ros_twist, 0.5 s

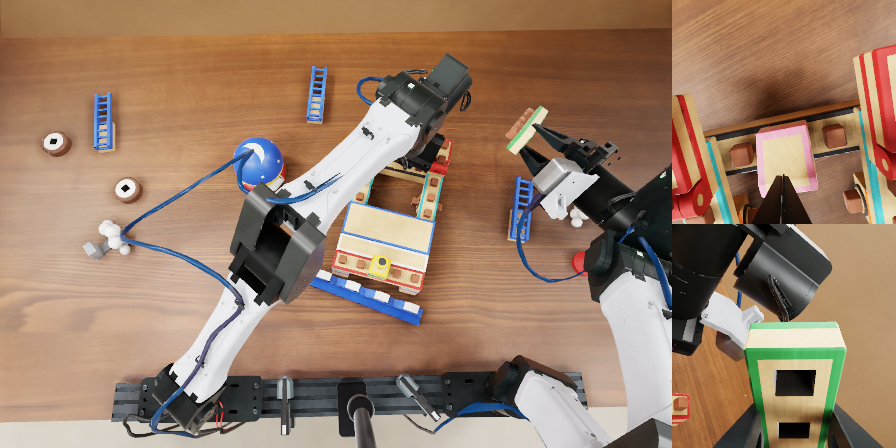R 345 -245 269, 80 59 -12, 43 -41 80, 31. L 414 -106 91, 24 -12 -96, -48 -88 -2, 0. Camera 61 29 780, 30 -1 -95, -2 -100 0

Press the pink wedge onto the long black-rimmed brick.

right_twist: {linear: {x: 0.000, y: 0.000, z: 0.000}, angular: {x: 0.00, y: 0.00, z: 0.00}}
right_gripper: {position: 0.000}
left_twist: {linear: {x: 0.002, y: 0.000, z: 0.001}, angular: {x: -0.01, y: 0.01, z: 0.00}}
left_gripper: {position: 0.000}
